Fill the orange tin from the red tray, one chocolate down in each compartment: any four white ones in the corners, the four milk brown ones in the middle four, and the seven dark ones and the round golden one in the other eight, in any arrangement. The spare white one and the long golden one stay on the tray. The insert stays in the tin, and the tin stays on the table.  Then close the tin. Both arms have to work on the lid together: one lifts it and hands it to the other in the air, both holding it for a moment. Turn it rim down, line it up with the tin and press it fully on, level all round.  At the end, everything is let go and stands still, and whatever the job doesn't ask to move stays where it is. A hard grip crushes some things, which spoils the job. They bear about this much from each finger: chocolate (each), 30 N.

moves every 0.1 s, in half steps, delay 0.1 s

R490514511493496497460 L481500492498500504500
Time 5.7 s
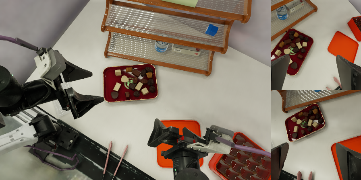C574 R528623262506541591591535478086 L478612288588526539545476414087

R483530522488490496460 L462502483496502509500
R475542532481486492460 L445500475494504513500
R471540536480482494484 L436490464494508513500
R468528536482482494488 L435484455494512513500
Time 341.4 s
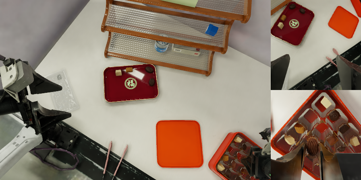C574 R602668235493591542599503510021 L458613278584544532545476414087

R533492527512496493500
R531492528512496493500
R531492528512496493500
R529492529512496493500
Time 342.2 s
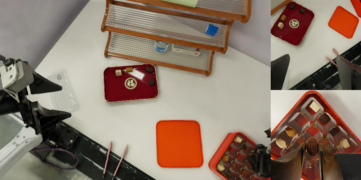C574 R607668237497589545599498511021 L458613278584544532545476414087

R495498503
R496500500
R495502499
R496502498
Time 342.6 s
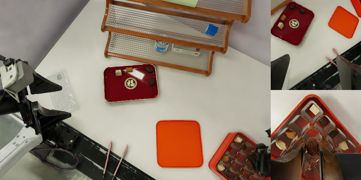C574 R606667238496588547599498512021 L458613278584544532545476414087

R496502498
R496502498
R496502498
R496502498
R496502498
R498502497
R498502497
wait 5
R501506497
R501512495
R500514493500502500500
R500520493
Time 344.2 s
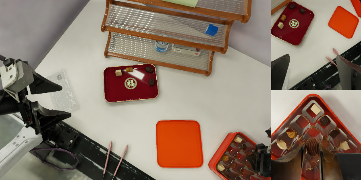C574 R606667238495588546599499511021 L458613278584544532545476414087

R500526496
R498528497
R499530498
R499530498
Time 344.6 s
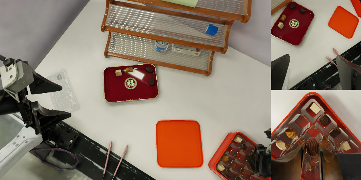C574 R606669238495588546599499511021 L458613278584544532545476414087

R499530498
R499530498
R499530498
R499528498
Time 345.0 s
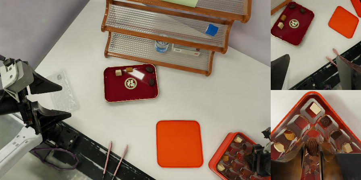C574 R606672238495589546599500511021 L458613278584544532545476414087

R499528498
R500528500
R499528498
R499530498
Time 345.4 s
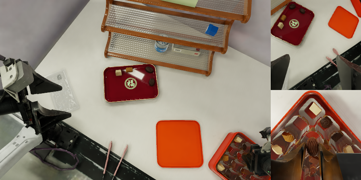C574 R606674238495588546599499511021 L458613278584544532545476414087

R499530498
R499526498
R499522498
R499516498
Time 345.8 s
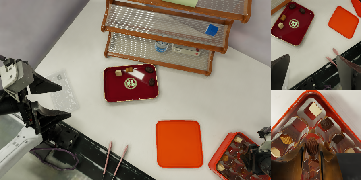C574 R606677238495589546599500511021 L458613278584544532545476414087

R498514497
R497512495
R495514496
R495510496
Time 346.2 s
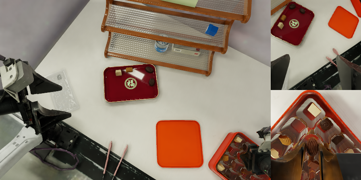C574 R606678238496588546599499511021 L458613278584544532545476414087

R499504498500500500514
hold
hold
R500500500500500500492
